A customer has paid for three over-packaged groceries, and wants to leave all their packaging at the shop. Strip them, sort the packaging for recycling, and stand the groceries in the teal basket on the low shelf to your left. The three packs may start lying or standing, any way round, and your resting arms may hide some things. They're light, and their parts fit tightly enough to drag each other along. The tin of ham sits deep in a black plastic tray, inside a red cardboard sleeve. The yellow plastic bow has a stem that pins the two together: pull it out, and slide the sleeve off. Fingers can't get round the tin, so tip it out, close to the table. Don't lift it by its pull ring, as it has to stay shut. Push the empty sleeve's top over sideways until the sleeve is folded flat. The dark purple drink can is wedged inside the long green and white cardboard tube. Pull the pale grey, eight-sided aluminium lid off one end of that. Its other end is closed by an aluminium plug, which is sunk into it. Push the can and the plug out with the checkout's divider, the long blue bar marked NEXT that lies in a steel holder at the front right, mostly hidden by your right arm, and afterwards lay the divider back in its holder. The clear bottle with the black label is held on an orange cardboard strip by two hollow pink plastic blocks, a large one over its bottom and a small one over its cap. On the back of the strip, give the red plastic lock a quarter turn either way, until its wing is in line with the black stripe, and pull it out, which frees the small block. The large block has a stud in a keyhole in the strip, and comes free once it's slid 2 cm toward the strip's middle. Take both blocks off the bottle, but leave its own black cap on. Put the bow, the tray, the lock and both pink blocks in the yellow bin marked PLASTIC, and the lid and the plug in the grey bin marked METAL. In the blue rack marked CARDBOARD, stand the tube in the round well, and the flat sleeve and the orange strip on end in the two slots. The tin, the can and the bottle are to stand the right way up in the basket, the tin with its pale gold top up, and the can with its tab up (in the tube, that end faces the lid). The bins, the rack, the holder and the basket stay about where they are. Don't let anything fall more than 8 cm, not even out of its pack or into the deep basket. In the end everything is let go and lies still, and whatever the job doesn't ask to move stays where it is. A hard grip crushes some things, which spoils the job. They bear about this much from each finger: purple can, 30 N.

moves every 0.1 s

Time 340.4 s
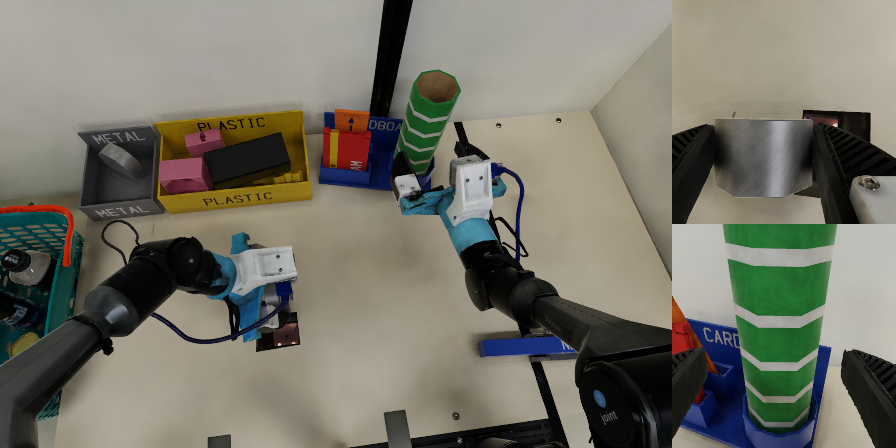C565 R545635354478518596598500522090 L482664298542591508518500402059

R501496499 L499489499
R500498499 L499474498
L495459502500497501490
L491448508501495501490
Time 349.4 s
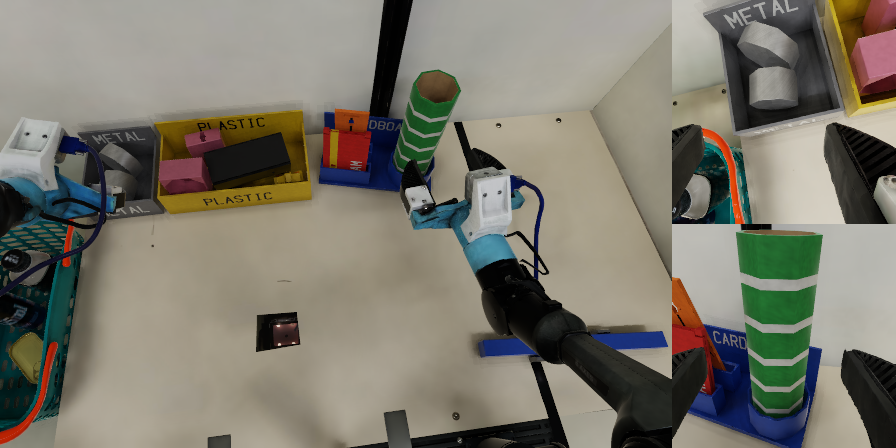C565 R547629345478516596597499522090 L404635332489583555598518493076

L501502498
L501502498
L501502499
L501502499
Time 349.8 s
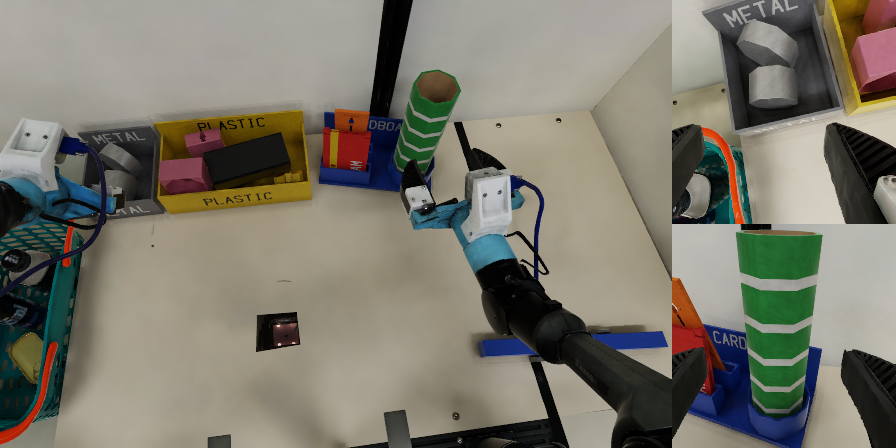C565 R547629345478516596598499522090 L404635332489583555598518492076

hold
hold
hold
hold
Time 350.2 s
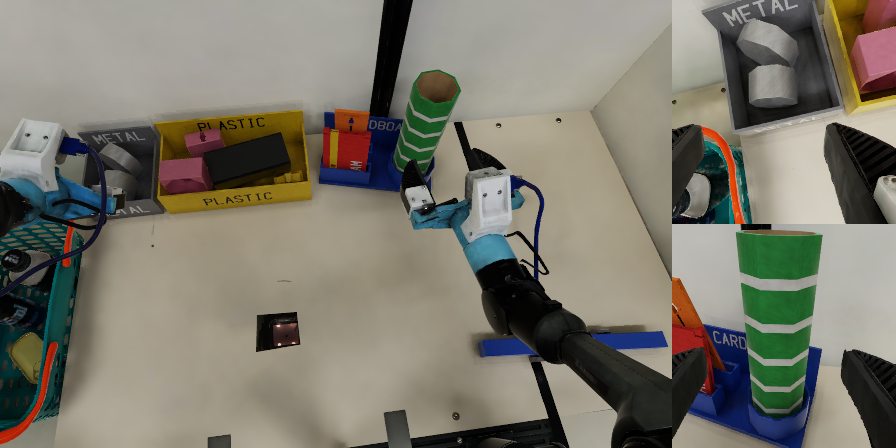C565 R547629345478516596598499522090 L404635332489583555598518492076

done
